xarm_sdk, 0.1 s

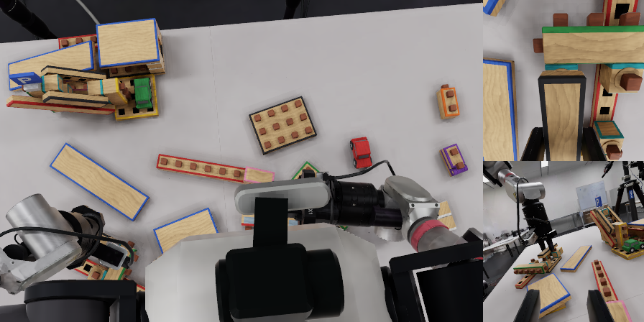R 171 -56 133, 16 98 9, 95 -13 -29, 42. L 135 333 85, 0 0 -100, -86 51 0, 31. Camera 82 21 1224, 15 -2 -99, -10 -100 0
right.set_servo_cartesian([170.5, -55.7, 132.8, -72.0, -72.2, -26.7])
right.set_gripper_position(402)
left.set_servo_cartesian([134.8, 333.3, 84.8, -180.0, 0.2, -121.0])
left.set_gripper_position(301)

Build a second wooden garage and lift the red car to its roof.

right.set_servo_cartesian([170.5, -55.8, 132.8, -72.0, -72.2, -26.6])
right.set_gripper_position(405)
left.set_servo_cartesian([135.0, 332.5, 81.8, -179.7, 0.1, -121.1])
left.set_gripper_position(0)
